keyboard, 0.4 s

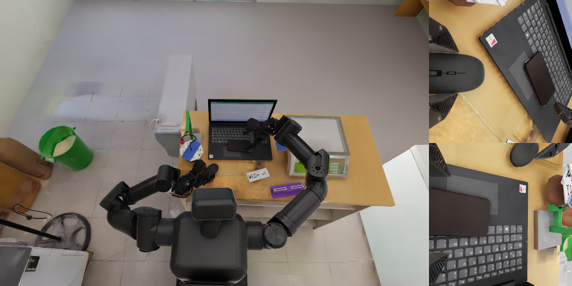R 165 1191 653, -59 81 3, 1 -2 100, 98. L -33 1225 480, 48 70 53, 74 0 -68, 58. Camera 1255, 0 88 48, 100 0 0

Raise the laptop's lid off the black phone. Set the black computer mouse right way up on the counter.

R> x1 L> f9 x12
